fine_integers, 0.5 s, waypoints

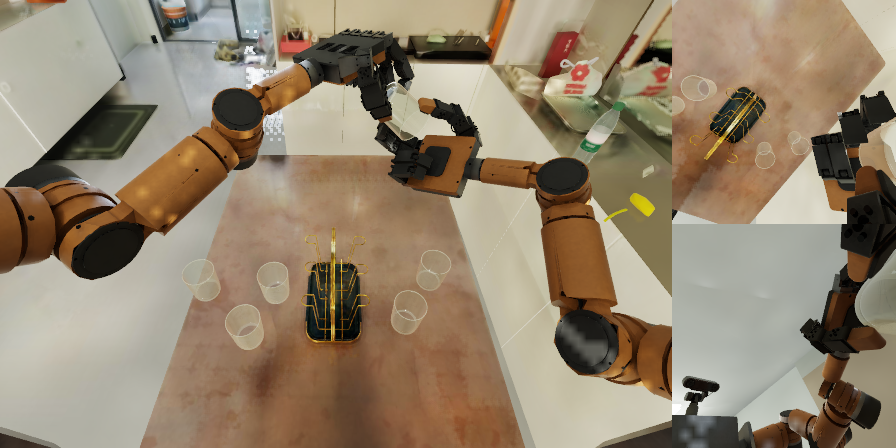R 709 -148 455, 0 60 80, -7 -80 60, 44, tips -87 -62 158, -119 -139 142, -82 -144 143, -37 -90 42, -19 -109 36. L 715 -109 474, -12 -45 -89, 98 -18 -4, 47, tips -95 69 153, -122 145 143, -80 144 150, -37 91 43, -18 109 35. Base. Head 0 49. Camera 99 3 799, 67 -2 -74, -1 -100 2
70915,-14804,45543,-310,9709,29190,4435,-8714,-6163,15797,-11883,-13918,14199,-8243,-14365,14295,-3743,-9049,4228,-1865,-10907,3579,71471,-10851,47399,21525,18095,-5631,4667,-9469,6867,15345,-12248,14505,14325,-8006,14426,14995,-3686,9054,4279,-1842,10913,3487,0,0,0,4,8474

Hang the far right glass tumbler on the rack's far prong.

70915,-14804,45543,-257,9679,29180,8300,-8756,-6477,15582,-12790,-15428,15338,-10290,-17341,15166,-3757,-9057,4206,-1912,-10934,3484,71453,-10859,47416,21491,18071,-5794,4047,-9419,6854,15350,-12269,14562,14412,-7955,14349,14966,-3700,9058,4241,-1843,10911,3479,-2,-3,-2,0,8467
